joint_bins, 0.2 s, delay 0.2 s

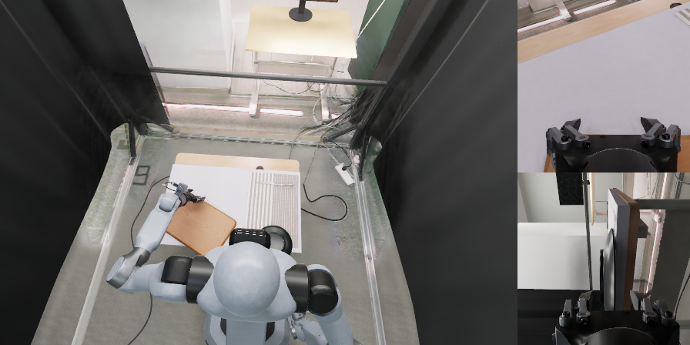R joints -101 63 -4 69 106 10 -73, 147 -151 10, 93 37 -1, -1 -1 -100, 55. L joints -120 43 165 -87 -29 39 20, 512 338 30, 54 -26 -80, -44 -90 0, 88. Camera -84 -15 1417, 48 1 -88, 7 -100 3

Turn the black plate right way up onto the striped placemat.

133 129 128 132 128 127 135 113 131 129 126 130 130 124 129 255
